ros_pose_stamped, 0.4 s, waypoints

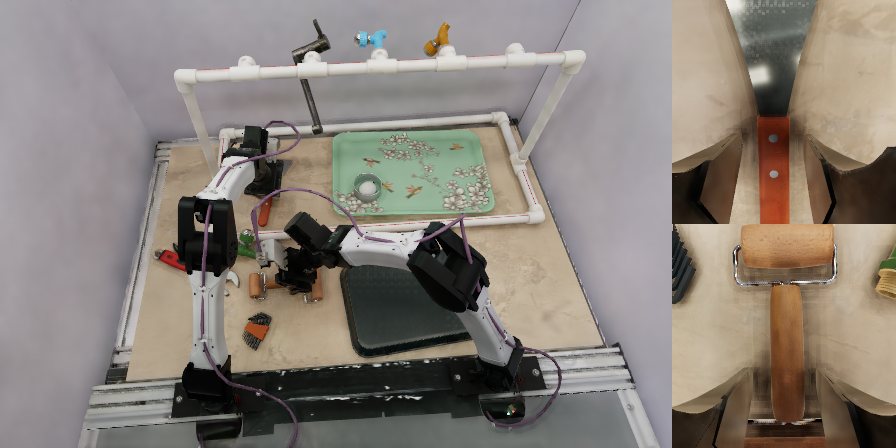R 254 145 24, -3 68 -73, 100 3 -2, 46. L 531 208 23, 44 -8 -90, -19 -98 0, 45. Camera -155 42 971, 51 -2 -86, -7 -100 -2
right_pose: {position: {x: 0.2544, y: 0.1449, z: 0.0245}, orientation: {x: -0.651, y: -0.666, z: -0.248, w: 0.268}}
right_gripper: {position: 0.0459}
left_pose: {position: {x: 0.5312, y: 0.2077, z: 0.0229}, orientation: {x: 0.969, y: -0.090, z: 0.227, w: 0.022}}
left_gripper: {position: 0.0454}

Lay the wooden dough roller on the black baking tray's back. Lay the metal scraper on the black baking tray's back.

right_pose: {position: {x: 0.2561, y: 0.1465, z: 0.0256}, orientation: {x: -0.647, y: -0.665, z: -0.258, w: 0.271}}
right_gripper: {position: 0.0457}
left_pose: {position: {x: 0.5315, y: 0.2086, z: 0.0222}, orientation: {x: 0.969, y: -0.091, z: 0.228, w: 0.021}}
left_gripper: {position: 0.0464}
